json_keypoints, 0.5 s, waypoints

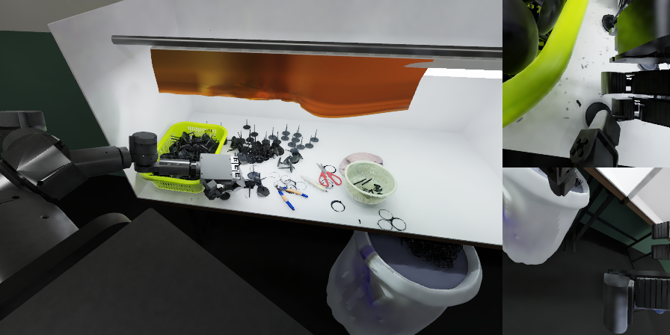R 426 -445 15, 72 19 -67, -20 98 7, 124, tips -61 -28 152, -103 -169 146, -78 -189 142, -6 -90 64. L 449 460 25, -6 13 -99, 95 -29 -9, 0, tips -57 100 108, -54 105 105, -24 107 101, -11 105 32. Base. Head 37 43. Camera 44 36 680, 58 44 -68, 60 -80 -1
{"right": {"points": [339.9, -468.1, 95.7, 440.1, -515.8, 10.5, 411.8, -375.0, 19.9], "thumb": [-60.6, -28.3, 151.9], "index": [-102.7, -169.3, 145.9], "middle": [-78.1, -189.5, 142.3], "ring": [-5.5, -90.0, 63.8]}, "left": {"points": [456.1, 444.0, 144.2, 458.9, 456.8, 24.5, 439.9, 462.7, 26.4], "thumb": [-57.4, 99.6, 108.0], "index": [-53.9, 105.5, 105.3], "middle": [-23.8, 107.4, 100.8], "ring": [-11.2, 105.1, 32.0]}, "base": [0.0, 0.0, 0.000], "head": [0.643, 0.750]}

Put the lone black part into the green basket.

{"right": {"points": [339.9, -468.0, 95.7, 440.2, -515.8, 10.5, 411.8, -374.9, 19.9], "thumb": [-60.5, -28.3, 151.8], "index": [-102.8, -169.4, 145.9], "middle": [-78.6, -190.2, 142.1]}, "left": {"points": [454.4, 443.9, 155.7, 456.8, 456.8, 36.0, 437.8, 462.7, 37.9], "thumb": [-57.4, 99.6, 108.1], "index": [-54.1, 106.1, 106.0], "ring": [-11.2, 105.1, 32.3]}, "base": [-0.1, 0.0, 0.000], "head": [0.641, 0.751]}
